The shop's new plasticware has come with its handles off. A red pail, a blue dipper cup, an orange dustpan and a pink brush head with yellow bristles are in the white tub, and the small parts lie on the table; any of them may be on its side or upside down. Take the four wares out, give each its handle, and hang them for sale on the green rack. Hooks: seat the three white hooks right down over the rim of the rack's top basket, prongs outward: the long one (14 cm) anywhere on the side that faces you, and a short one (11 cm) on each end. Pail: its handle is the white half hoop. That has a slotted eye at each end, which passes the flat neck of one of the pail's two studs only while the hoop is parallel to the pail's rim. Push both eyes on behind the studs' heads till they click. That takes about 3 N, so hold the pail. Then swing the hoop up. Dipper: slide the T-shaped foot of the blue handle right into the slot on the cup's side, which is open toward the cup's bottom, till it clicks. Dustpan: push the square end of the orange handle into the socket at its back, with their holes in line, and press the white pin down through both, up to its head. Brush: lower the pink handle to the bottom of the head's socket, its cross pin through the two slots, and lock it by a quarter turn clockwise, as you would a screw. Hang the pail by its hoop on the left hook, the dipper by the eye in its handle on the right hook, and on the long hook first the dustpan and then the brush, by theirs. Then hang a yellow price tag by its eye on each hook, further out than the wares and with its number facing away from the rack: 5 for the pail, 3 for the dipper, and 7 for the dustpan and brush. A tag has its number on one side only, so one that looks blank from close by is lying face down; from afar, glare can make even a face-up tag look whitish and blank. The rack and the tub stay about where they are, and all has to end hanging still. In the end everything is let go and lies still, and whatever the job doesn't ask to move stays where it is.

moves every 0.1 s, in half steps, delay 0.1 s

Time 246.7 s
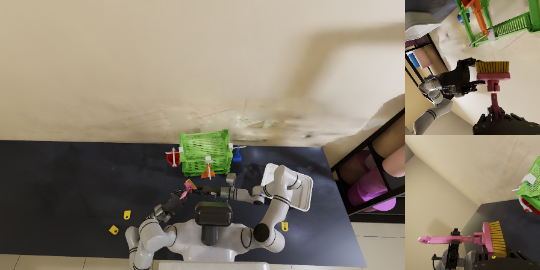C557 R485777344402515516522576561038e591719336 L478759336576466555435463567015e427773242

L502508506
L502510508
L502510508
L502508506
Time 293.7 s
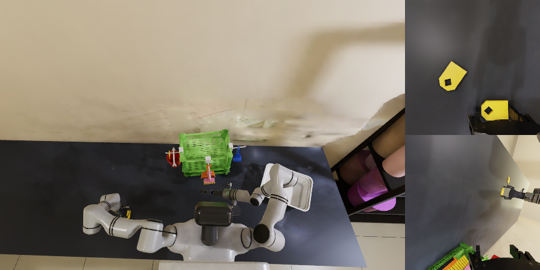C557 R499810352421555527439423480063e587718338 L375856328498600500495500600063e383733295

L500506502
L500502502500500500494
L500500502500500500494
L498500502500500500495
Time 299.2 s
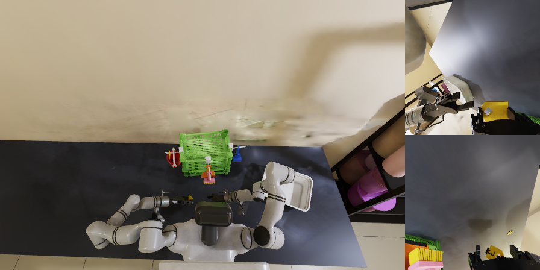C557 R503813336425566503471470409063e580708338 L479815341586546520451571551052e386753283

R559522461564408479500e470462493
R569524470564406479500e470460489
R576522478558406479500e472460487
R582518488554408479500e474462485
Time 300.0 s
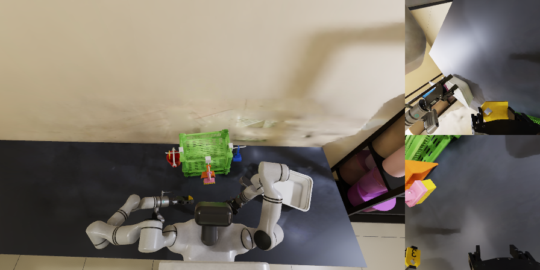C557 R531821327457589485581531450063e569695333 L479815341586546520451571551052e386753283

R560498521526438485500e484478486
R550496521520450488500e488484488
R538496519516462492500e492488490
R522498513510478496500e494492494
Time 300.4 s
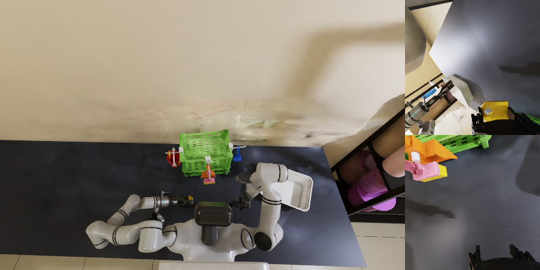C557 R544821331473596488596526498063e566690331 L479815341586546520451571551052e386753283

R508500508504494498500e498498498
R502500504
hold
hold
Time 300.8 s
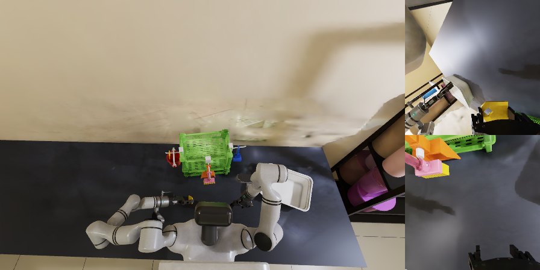C557 R547821332476597489597524507063e565690330 L479815341586546520451571551052e386753284

hold
L510500504496498496490e502506506
L536498517482488482490e510526520
L573496532461478467490e525550539
L605498540441474457490e541570557
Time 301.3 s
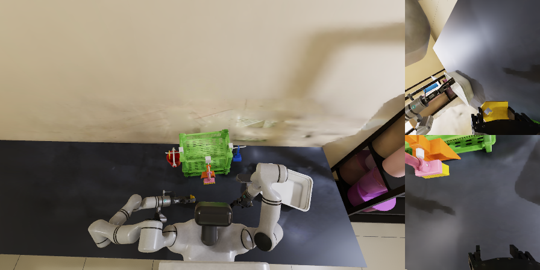C557 R547821332476597489597524507063e565690330 L484815344589541521454579540052e388756287

L633504535427474452490e560580573
L655514520417478454490e578580582
L668528498409486460490e594574586
L669536474411494470490e604564582
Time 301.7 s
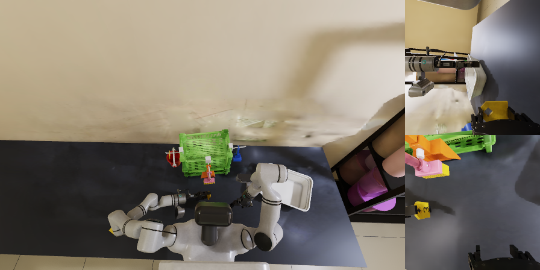C557 R547821332476597489597524507063e565689330 L510819349595524520480596480052e400771300

L659542452418500480490e606550570
L637542441432504490490e597534554
L603536444450504497490e579522538
L563520461470504501490e548510521
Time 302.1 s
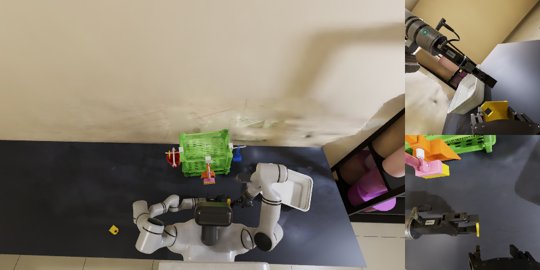C557 R547821332476597489597524507063e565689330 L538829340597521509491573432052e419780313

L526508483488502500490e520504510
L506502498
hold
hold
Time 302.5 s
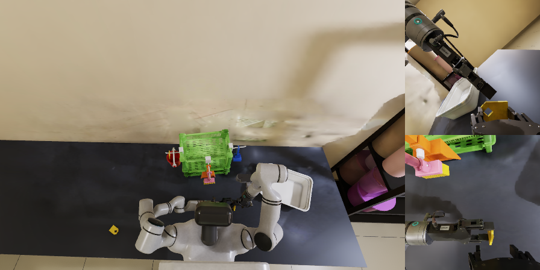C557 R547821332476597489597524507063e565690330 L544830337597522506490566426052e424781315

hold
R496508500500498500460
R494516500498498498460
R496522496496498498469
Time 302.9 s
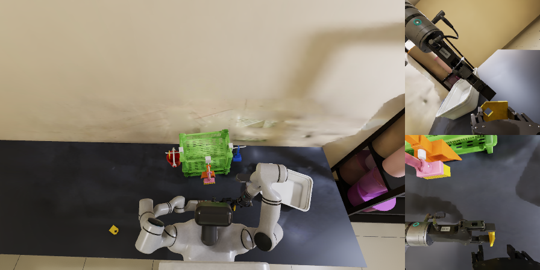C557 R546822333477597490597524508043e565690330 L544830337597522506490566426052e424781315

R496520494496498498488
R500514494
R500512494
R498514494
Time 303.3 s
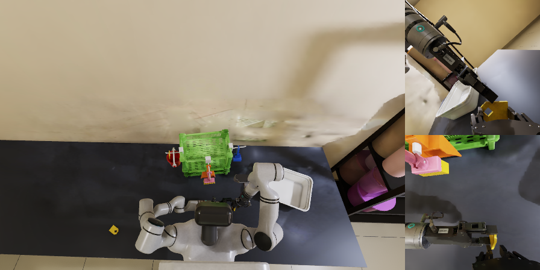C557 R545824333478597488597523509021e563693333 L544830337597522506490566426052e424781315

R498514494
R498514494
R498514496
R500512494
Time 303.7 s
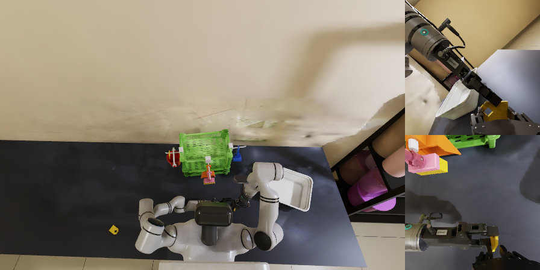C557 R545827333478597488597523509021e564695334 L544830337597522506490566426052e424781315

R500510494
R500510494
R498512494
R498512496
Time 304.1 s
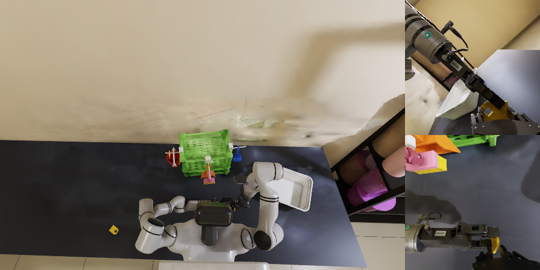C557 R544829332478597488597523509021e564696335 L544830337597522506490566426052e424781315

R500510494
R500510494
R500510494
R498510494
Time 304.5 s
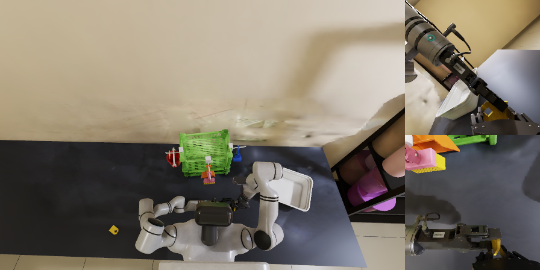C557 R544830332478597488597523509021e565698336 L544830337597522506490566426052e424781315

R500510496
R500508496
R500504496500502500478
R500502494500500500478
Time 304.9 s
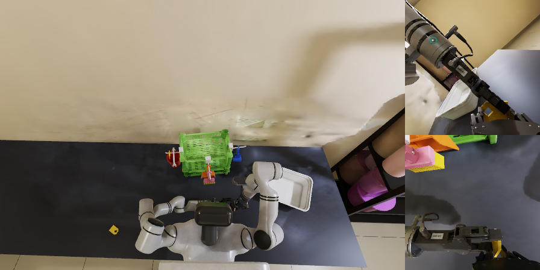C557 R544832332478597488597523509021e565699337 L544830337597522506490566426052e424781315

R502502494498500500488
R500502496
R500502496
R500502494
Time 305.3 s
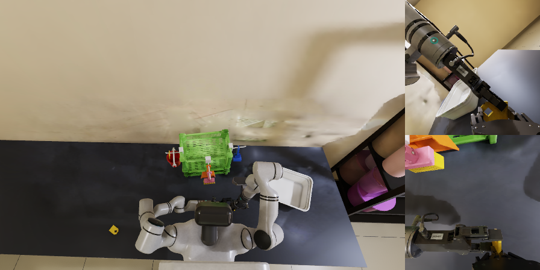C557 R544832332478597488597523509004e565699337 L544830337597522506490566425052e424781315

R500500494
R500500494
R502500494
R500502496
R500502494
R500500494
R500500496
R502500496
R500500496
R500502496
R500502496
R500502496
R500500496
R500500496
R500500496
R500500496
R500500496
R500500496
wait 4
L500500500500500500514
L500500500500500500513
L500500500500500500511
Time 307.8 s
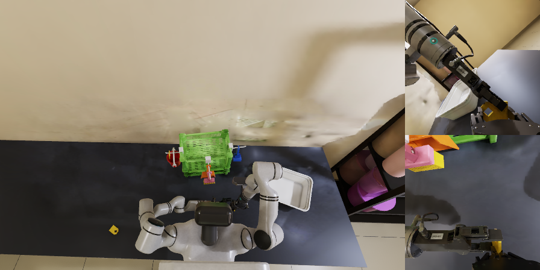C557 R544832332478597488597523509004e565700337 L544830337597522506490566426052e424781315

R502502506
R502502506
R502500504
hold
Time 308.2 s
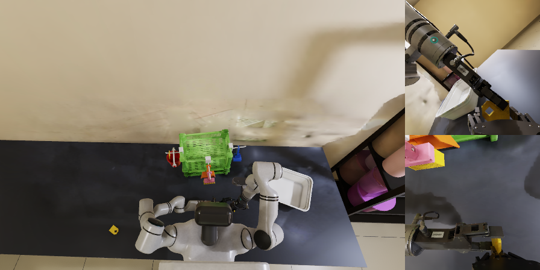C557 R544832331478597487597524509004e565700337 L544830337597522506490566426063e424781315

L488498500
L476494499
L470494499
L470496499
L472496501
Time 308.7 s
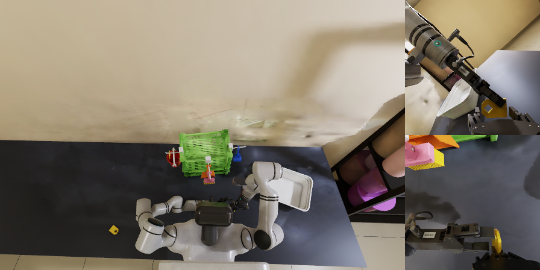C557 R544832331478597487597524509004e565700337 L540829336597522506490566426063e420780315

L480498500
L462466499
L442434495
L454460503
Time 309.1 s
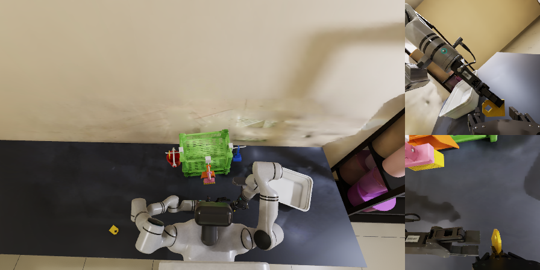C557 R544832331478597488597523509004e565700337 L534823335598521505490566426063e415777315

L478496508
L496502502
hold
hold
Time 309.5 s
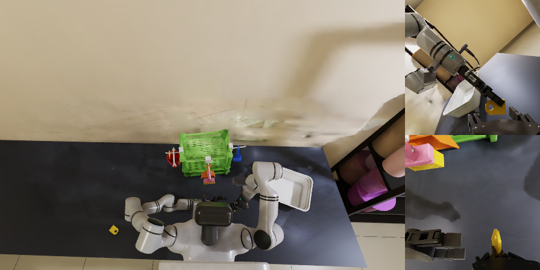C557 R544832331478597488597523509004e565699337 L530820336597522506489566426063e409773314

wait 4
R515496544512500498496e504492496
R555472651538498487496e504470482
R598422766567498476496e503446466
R564434689550496483496e501462474
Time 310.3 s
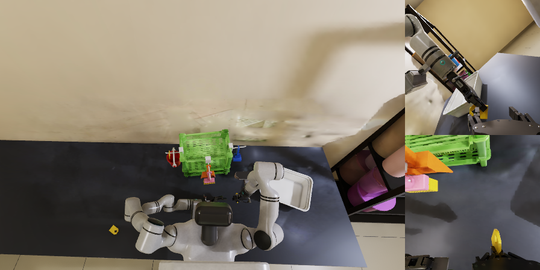C557 R552828352484599505598515513004e565696335 L530820336597522506490566426063e409773314

R566398687550498483496e501460470
R583356706558496479496e503456464
R574356690556500481496e505460466
R524436567520498494496e502484484
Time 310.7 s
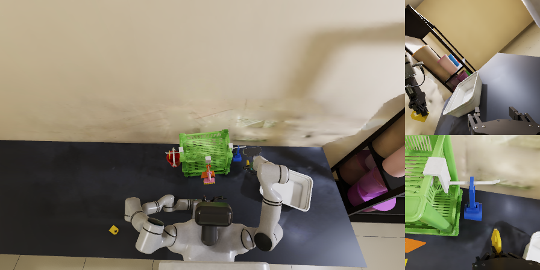C557 R569805394498590543599495515004e566688329 L530820336597522506490566426063e409773314

R500488510
R496500498
R496500500
R496500500
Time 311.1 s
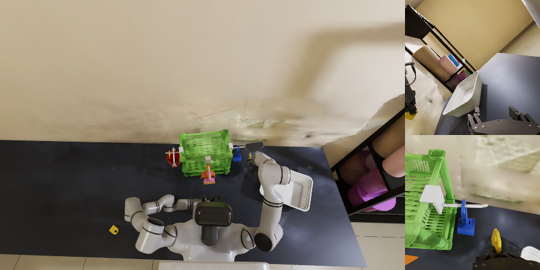C557 R571800399499588547598492516004e565687327 L530820336597522506490566426063e409773314

R496500498
R496500498
R496500498
R496500498
R496500498
R496500498
R496500498
R496500498
hold
R502494516502502500496e486504504
R503478556504504498496e456514515
R486456590510502496496e432524522
R468458579510494496496e438522517
R473484535504494500496e468512509
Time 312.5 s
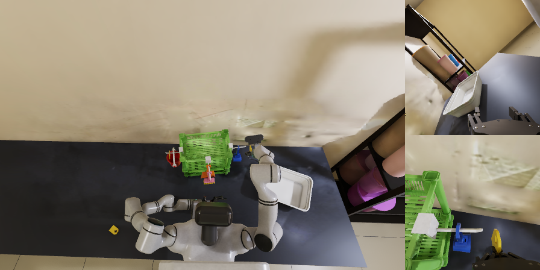C557 R571794411502586552599490514004e559689329 L530820336597522506490566426063e409773314

R492502504
R500504498
hold
hold
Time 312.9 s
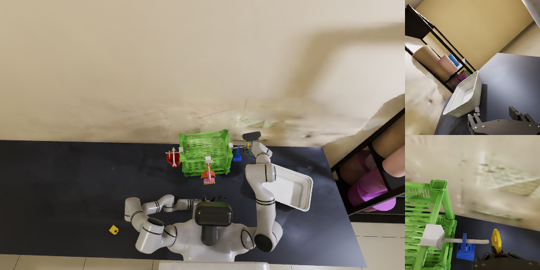C557 R568793413500585553598490516004e555690330 L530820336597522506490566426063e409773314

hold
R498504498
R494504496
R492502494
R490500498502502500496
R490500500
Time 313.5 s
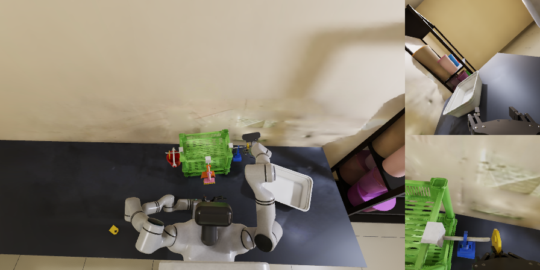C557 R568793413501585552598490515004e555690330 L530820336597522506490566426063e409773314

R488502500
R488502500
R488502498
R488502500
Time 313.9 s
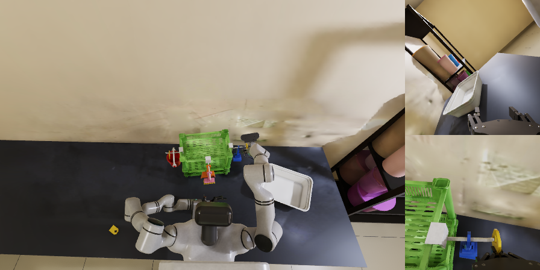C557 R566794412501585553598490514004e553690330 L530820336597522506490566426063e409773314

R490502500
R490502500
R492502500
R492502500
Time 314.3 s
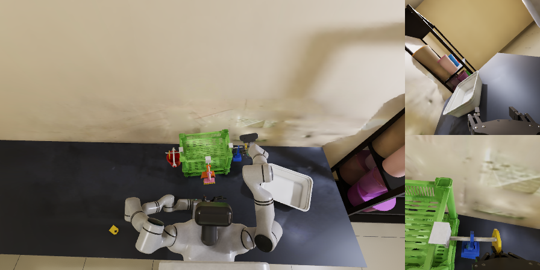C557 R565794412501585553598490514004e552690330 L530820336597522506490566426063e409773314

R496500500
R496500500
hold
hold
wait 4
